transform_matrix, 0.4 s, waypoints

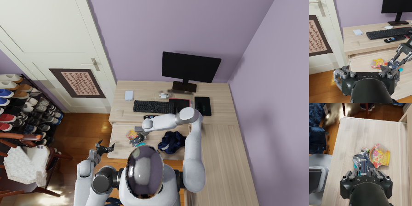R 368 131 69, -4 35 -93, 99 11 0, 34. L 305 346 202, 80 -20 -57, -25 -97 -2, 102. Camera -100 -45 1422, 53 3 -85, 2 -100 -2
right matrix: -0.104 0.994 -0.039 0.368 0.929 0.111 0.353 0.131 0.355 0.001 -0.935 0.069; gripper: 0.034
left matrix: 0.547 -0.251 0.799 0.305 -0.160 -0.968 -0.195 0.346 0.822 -0.021 -0.569 0.202; gripper: 0.102

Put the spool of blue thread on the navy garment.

right matrix: -0.102 0.994 -0.038 0.368 0.930 0.109 0.352 0.139 0.354 0.001 -0.935 0.047
